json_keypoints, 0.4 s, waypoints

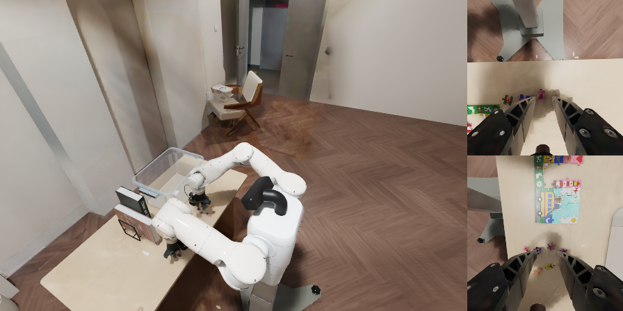R 491 -134 72, 0 0 -100, 100 8 0, 39. L 432 144 23, -1 2 -100, -7 100 2, 27. Camera -158 501 1169, 43 -67 -61, -84 -54 0
{"right": {"points": [490.8, -133.9, 191.7, 461.4, -136.1, 71.7, 520.1, -131.4, 71.7]}, "left": {"points": [433.0, 142.2, 142.5, 430.8, 167.6, 22.9, 434.0, 120.9, 22.1]}}

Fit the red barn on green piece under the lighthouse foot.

{"right": {"points": [490.9, -133.8, 191.9, 461.0, -136.0, 71.9, 520.8, -131.2, 71.9]}, "left": {"points": [430.1, 203.5, 156.6, 427.7, 235.6, 37.3, 432.4, 176.2, 36.0]}}
